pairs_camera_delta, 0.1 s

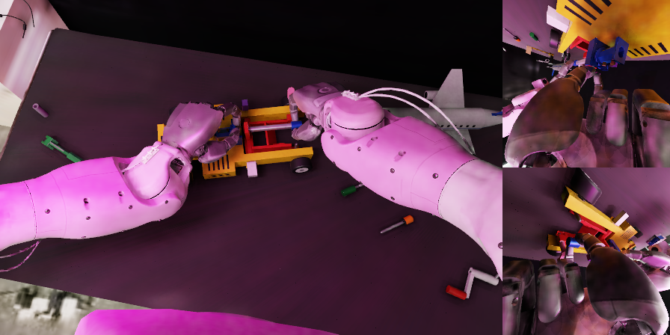R 92 -88 795, -18 32 93, -6 94 -33, 14, tips -44 -85 196, -43 -107 195, -26 -78 97, -6 -81 91, 13 -87 80. L -25 -83 764, 55 -7 83, -8 -100 -4, 3, tips -44 92 187, -45 102 187, -28 80 95, -8 83 91, 11 89 80. Camera 802, 0 -30 -95

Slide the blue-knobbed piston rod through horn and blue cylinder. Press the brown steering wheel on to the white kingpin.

R: position x=-4 y=+0 z=-1 rotation rx=+0.1 ry=-0.2 rz=+0.0 grip=-14 thumb thumb_x=+0 thumb_y=+0 thumb_z=+0 index index_x=+0 index_y=-1 index_z=+0 | L: position x=-1 y=+1 z=+2 rotation rx=-0.4 ry=-0.4 rz=+0.1 grip=+1 middle middle_x=+0 middle_y=+0 middle_z=+0 ring ring_x=+0 ring_y=+0 ring_z=+0
